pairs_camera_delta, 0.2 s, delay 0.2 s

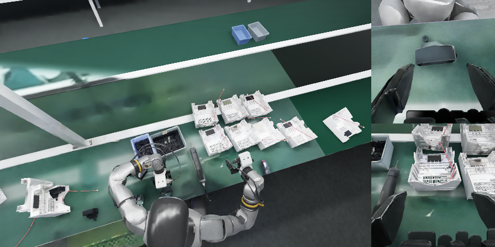R 239 169 874, -30 -41 86, 94 -29 19, 82. L -113 325 923, 16 87 46, -97 23 -8, 65. Camera 1031, 2 -42 -91

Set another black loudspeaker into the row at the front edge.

R: position x=+0 y=+0 z=+0 | L: position x=-13 y=-6 z=-2 rotation rx=+8.7 ry=+8.6 rz=+13.8 grip=-39
